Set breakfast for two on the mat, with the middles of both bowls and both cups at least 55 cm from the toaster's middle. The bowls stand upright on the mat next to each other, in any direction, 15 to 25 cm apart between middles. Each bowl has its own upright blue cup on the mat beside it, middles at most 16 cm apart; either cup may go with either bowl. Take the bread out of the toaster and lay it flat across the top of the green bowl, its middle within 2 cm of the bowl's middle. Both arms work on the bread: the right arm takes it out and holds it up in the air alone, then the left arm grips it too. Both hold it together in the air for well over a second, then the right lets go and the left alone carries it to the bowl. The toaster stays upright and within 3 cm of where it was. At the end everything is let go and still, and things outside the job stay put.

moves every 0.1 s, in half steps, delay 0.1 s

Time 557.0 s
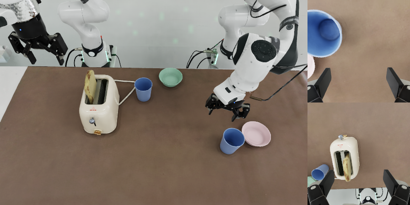C555 R420633376503600497400503509088e415589494 L565693368492600502406492533087e611596476

L449476559490524494500
L447476561490528494500
L437476567490532492500
L453478554490524494500
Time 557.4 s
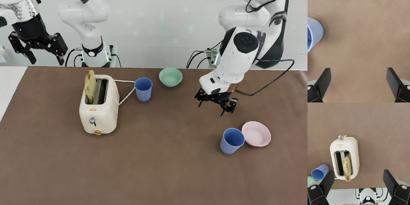C555 R420633376503600497400503509088e415589494 L557693374493600502411493544087e609595480

L451476557490524492500
L451476557490526492500
L443476563490532492500
L457476550490524492500
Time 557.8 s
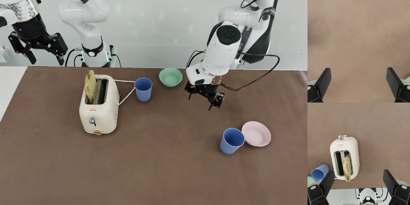C555 R420633376503600497400503509088e415589494 L546692383494600502419494558087e607594483

L457476552488526492500
L455478554488528492500
L445478561486532492500
L458478548488524492500
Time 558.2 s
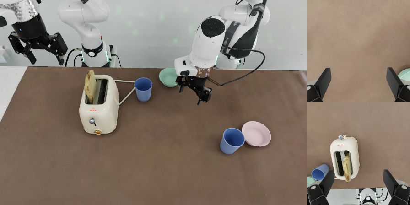C555 R420633376503600497400503509088e415589494 L538692389495600501426495567087e606594485

L457478550488524492500
L455476550488528492500
L445478557486532492500
L458478546488524492500
